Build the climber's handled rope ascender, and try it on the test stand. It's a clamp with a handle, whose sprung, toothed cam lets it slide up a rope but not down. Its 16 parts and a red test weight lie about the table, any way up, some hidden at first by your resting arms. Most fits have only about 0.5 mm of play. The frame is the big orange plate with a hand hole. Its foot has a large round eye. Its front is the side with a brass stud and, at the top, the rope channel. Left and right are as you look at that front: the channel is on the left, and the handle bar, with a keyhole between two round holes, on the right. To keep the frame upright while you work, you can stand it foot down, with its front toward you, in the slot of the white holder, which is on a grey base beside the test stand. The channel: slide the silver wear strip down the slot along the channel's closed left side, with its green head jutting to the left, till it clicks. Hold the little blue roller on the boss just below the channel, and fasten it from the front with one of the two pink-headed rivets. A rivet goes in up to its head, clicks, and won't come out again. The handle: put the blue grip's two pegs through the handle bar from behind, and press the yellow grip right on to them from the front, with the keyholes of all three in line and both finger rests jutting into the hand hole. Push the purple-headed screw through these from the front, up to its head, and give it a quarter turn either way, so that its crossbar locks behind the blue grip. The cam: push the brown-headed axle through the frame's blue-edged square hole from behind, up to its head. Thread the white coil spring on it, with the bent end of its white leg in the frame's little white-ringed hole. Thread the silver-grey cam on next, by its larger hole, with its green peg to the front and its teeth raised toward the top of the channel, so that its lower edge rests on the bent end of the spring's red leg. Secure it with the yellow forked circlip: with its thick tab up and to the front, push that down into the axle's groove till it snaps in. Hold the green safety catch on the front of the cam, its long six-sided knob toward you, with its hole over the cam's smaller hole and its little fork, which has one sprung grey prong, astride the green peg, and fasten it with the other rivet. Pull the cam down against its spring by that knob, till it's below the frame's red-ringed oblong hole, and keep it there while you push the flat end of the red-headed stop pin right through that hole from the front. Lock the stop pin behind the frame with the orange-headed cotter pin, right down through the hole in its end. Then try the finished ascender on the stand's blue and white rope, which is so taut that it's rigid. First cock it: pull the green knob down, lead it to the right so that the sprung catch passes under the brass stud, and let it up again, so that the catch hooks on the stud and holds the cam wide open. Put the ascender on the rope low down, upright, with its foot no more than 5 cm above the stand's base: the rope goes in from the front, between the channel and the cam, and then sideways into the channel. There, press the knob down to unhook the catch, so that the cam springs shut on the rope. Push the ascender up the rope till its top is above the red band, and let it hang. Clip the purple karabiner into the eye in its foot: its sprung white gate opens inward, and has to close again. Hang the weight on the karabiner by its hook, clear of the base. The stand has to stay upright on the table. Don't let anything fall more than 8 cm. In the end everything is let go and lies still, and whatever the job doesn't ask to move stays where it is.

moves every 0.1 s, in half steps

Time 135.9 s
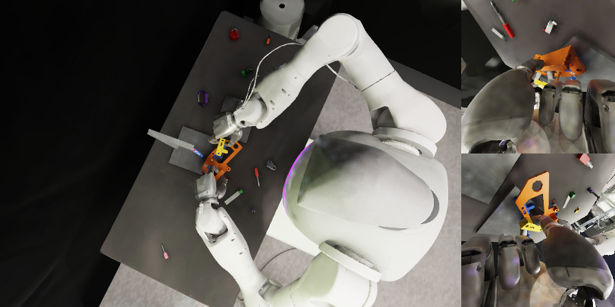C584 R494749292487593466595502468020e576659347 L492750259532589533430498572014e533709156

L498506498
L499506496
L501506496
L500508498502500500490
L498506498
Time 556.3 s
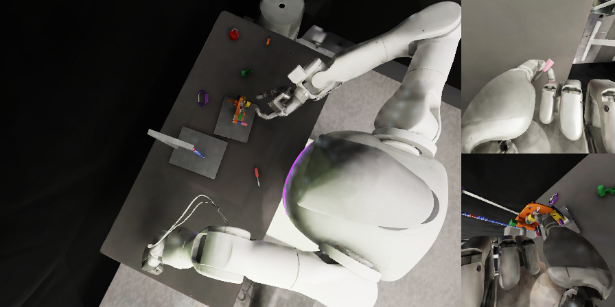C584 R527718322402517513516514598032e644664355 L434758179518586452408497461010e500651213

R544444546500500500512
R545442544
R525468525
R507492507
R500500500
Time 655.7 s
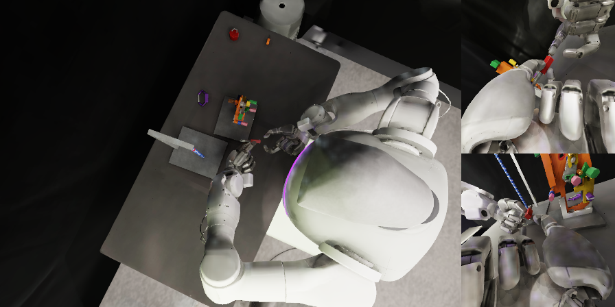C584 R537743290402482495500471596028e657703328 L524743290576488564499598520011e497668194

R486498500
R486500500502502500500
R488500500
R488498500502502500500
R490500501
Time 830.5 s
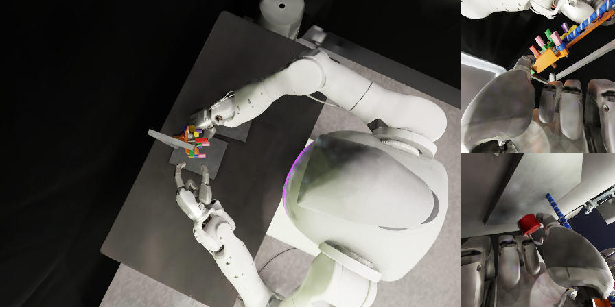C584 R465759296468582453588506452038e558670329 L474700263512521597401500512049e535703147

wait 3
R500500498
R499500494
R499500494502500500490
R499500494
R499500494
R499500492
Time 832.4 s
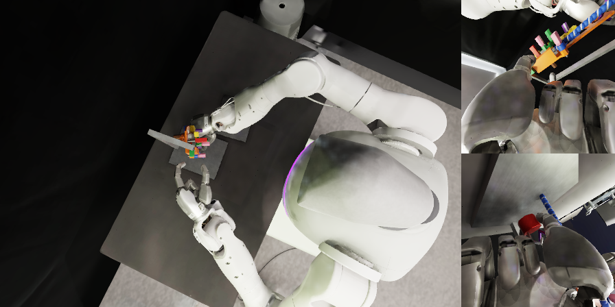C584 R466760291468583454588507452038e558671328 L474700263512521597401500512049e535703147

R503502496
R503500494
R503502494
R501500494
R501500496
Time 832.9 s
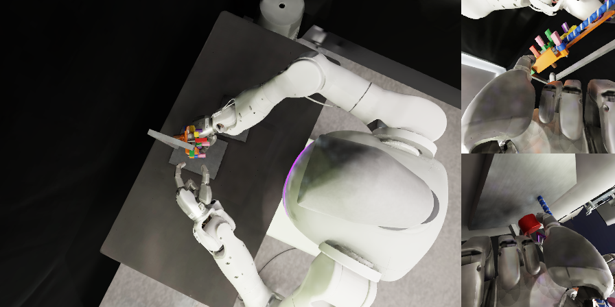C584 R467760289468583453588507452038e558671328 L474700263512521597401500512049e535703147

hold
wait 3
R500502500
R500506500
R500508498
R500508498
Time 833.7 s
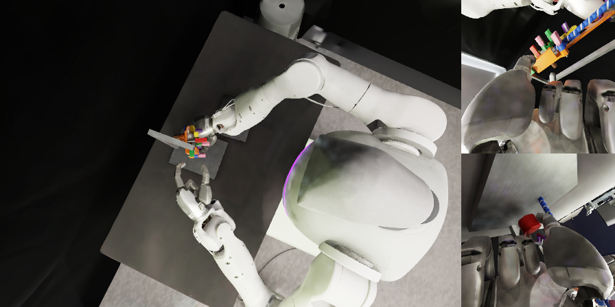C584 R466761289468583454587507452038e558672327 L474700263512521597401500512049e535703147

R500508498
R502506498
R502506498
R500506498
R500508498
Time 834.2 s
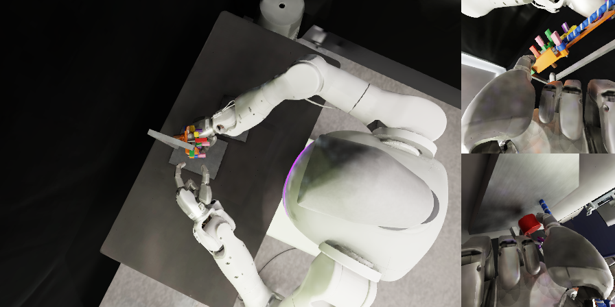C584 R466763289468583454587507452038e558673327 L474700263512521597401500512049e535703147

R500508498
R502504498
R502506500e507512505
R500508500e507514505
R502510502
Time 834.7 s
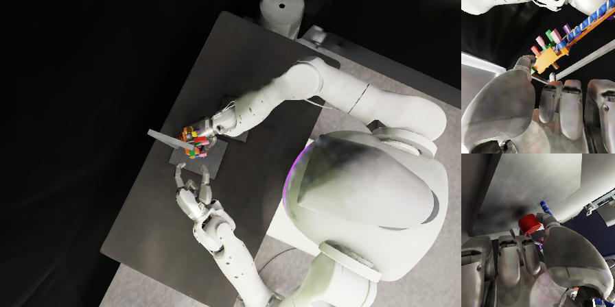C584 R466764289468582453588507452038e558676327 L474700263512521597401500512049e535703147

R502508500
R502506498
R502508498
R502506500
R500500500
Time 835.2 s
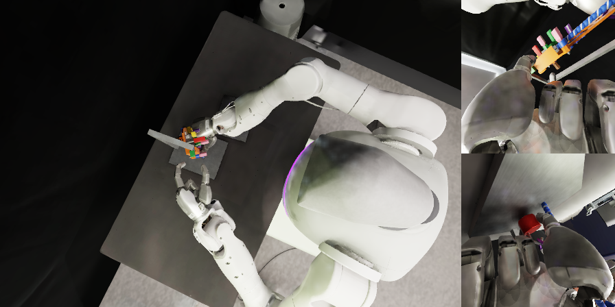C584 R466765289467582453588508452038e558677327 L474700263512521597401500512049e535703147

R500500500500500500490
hold
hold
hold
hold
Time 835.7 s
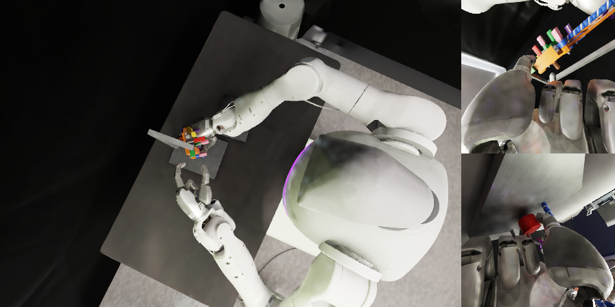C584 R466765289467582453588508452038e558677327 L474700263512521597401500512049e535703147

R500502500500500500516
R500502500500500500516
R502500500500500500510
hold
hold
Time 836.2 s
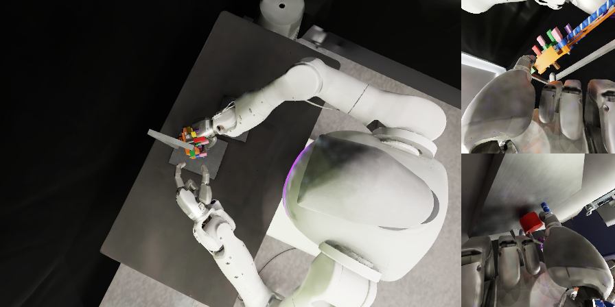C584 R466765289467582453588508452050e558676327 L474700263512521597401500512049e535703147

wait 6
R497494508 L499500490
R494486517 L500500482
R491482521 L501500480
R492484517 L500500482
R493486519 L501500480
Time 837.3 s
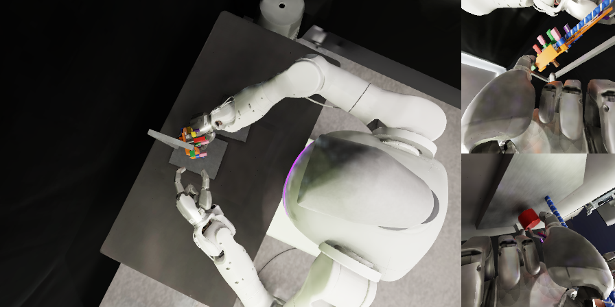C584 R465762293467582454588508452050e559675328 L474700259512521597401500512049e537701144

R493486521 L501500480
R491486523 L501500480
R491488519 L500500482
R493488519 L500500482
R493486521 L501498480e500474482
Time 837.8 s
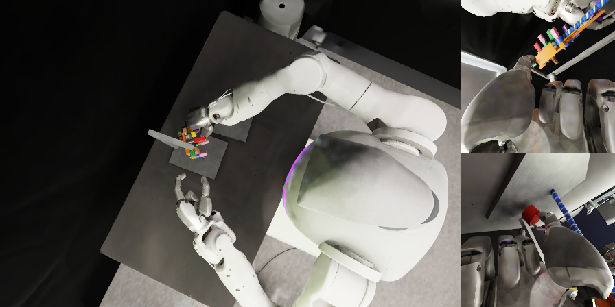C584 R463758299467582454588508452050e560673330 L474700253512521597401500512049e539697140

R493484523 L501500478e501472480
R496488518 L500500482
R498486518 L500500482
R500482518 L501500480
R500480518 L501500480
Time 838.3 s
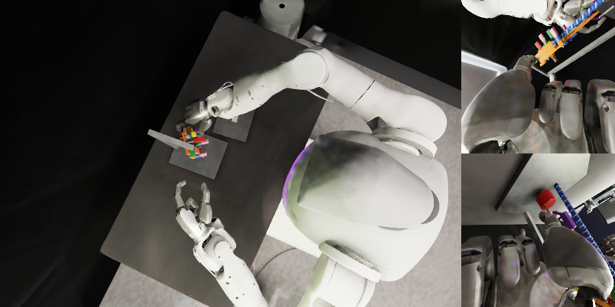C584 R462754304467582454588508452050e561671332 L474699248512521597401500512049e540691136

R500482516 L500500482
R500482516 L501500490
R500480518
R497480520
R498482516
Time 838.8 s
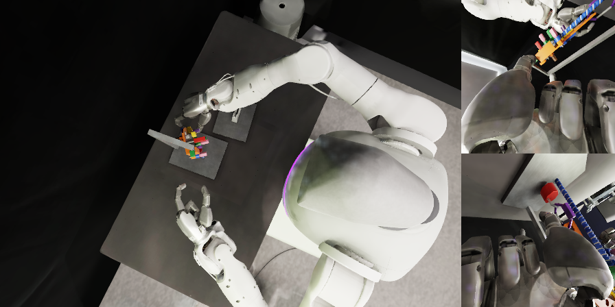C584 R462749309467582454588508452050e563667335 L474700246512522597401500512049e540689135

R502482516
R506482517e516494518
R508482519e516494518
R506486517
R508484515
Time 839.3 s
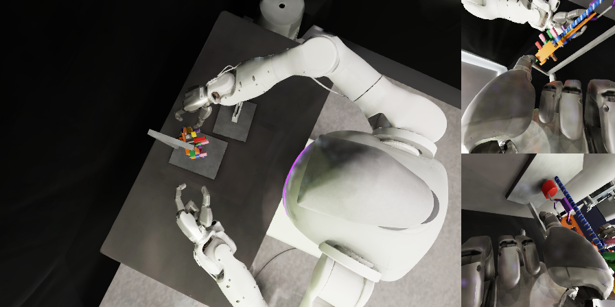C584 R463744313467582454587508452050e566665339 L474699246512521597401500512049e540689135

R512484516
R512482518
R510484515
R508486513
R509488511
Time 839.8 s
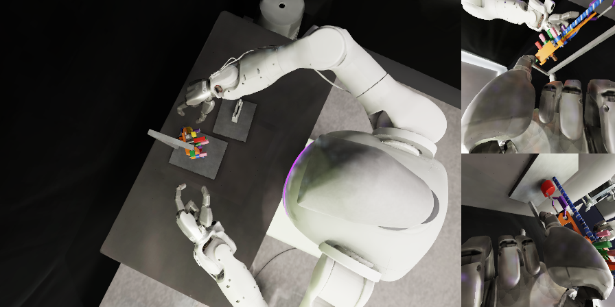C584 R466740317467582453587508452050e569661342 L474699246512521597401500512049e540689135

R509490511
R509490511
R507490509
R505492507
R505494507
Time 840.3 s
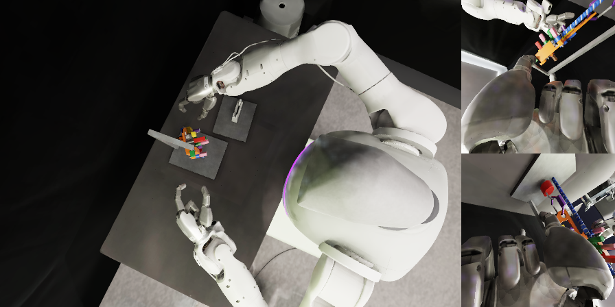C584 R467738320467582453587508452050e571659344 L474699246512521597401500512049e540689135

R505494507
R503494504
R503496504
R503496504
R503496504
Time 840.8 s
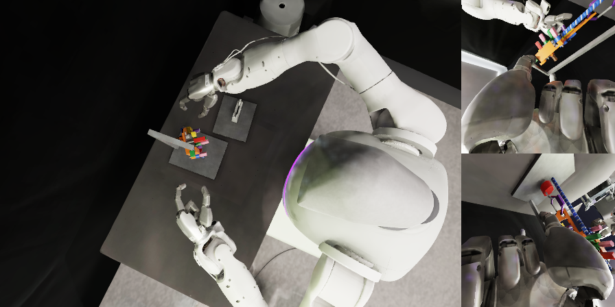C584 R468736321467582453587508452050e572658345 L474699246512521597401500512049e540689135

R503496504
R505496505
R504496503
R504496503
R503496504
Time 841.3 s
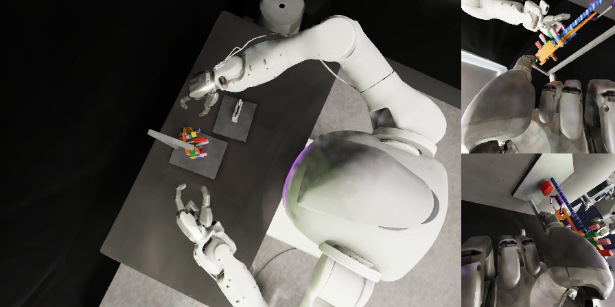C584 R469735323467582453587508452050e573657345 L474699246512521597401500512049e540689135

R503496504
R503496504
R503496504
R504496503
hold
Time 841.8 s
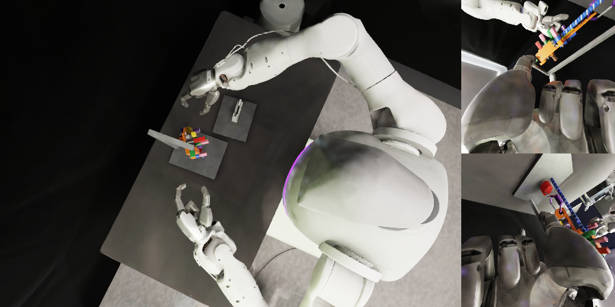C584 R470734324467582453587508452050e574657346 L474699246512521597401500512049e540689135

hold
hold
hold
hold
hold
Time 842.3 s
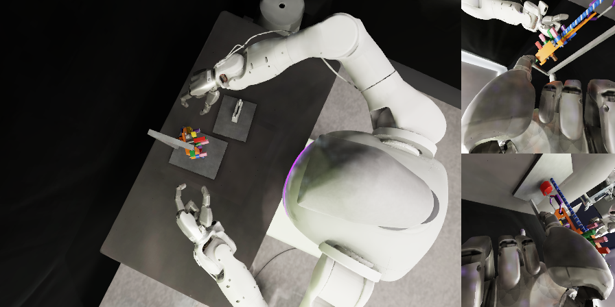C584 R470734324467582453587508452050e574657346 L474699246512521597401500512049e540689135

hold
hold
hold
hold
hold
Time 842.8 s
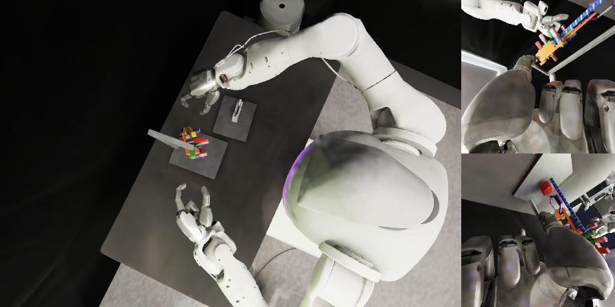C584 R470734324467582453587508452050e574657346 L474699246512521597401500512049e540689135

hold
hold
hold
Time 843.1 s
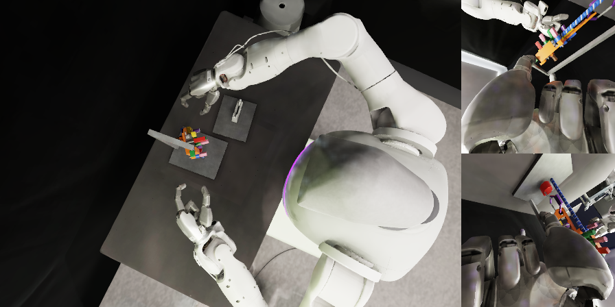C584 R470734324467582453587508452050e574657346 L474699246512521597401500512049e540689135

hold
hold
hold
hold
hold
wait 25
done
